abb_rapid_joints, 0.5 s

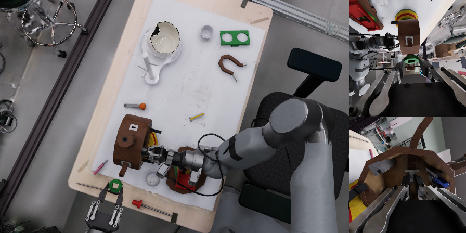R joints 16 33 -110 106 12 -5 66, 517 -152 140, 90 43 2, 14 -35 92, 12. L joints -56 -43 105 -118 86 2 -2, 468 -44 255, 38 -81 -45, 91 42 0, 37. Camera 399 -233 1037, 8 -11 -99, -78 -62 1
T_ROB_R: MoveAbsJ [16.1,33.4,-110.4,106.2,12.0,-5.2,65.8], vmax, fine, tool0;
T_ROB_R: g_MoveTo 11.9;
T_ROB_L: MoveAbsJ [-55.5,-43.3,105.2,-118.0,86.2,1.8,-2.3], vmax, fine, tool0;
T_ROB_L: g_MoveTo 37.4;

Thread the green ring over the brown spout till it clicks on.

T_ROB_R: MoveAbsJ [15.7,33.6,-110.0,106.2,12.8,-3.5,65.9], vmax, fine, tool0;
T_ROB_R: g_MoveTo 0.0;
T_ROB_L: MoveAbsJ [-54.5,-44.2,105.2,-117.9,86.4,2.3,-0.7], vmax, fine, tool0;
T_ROB_L: g_MoveTo 0.0;
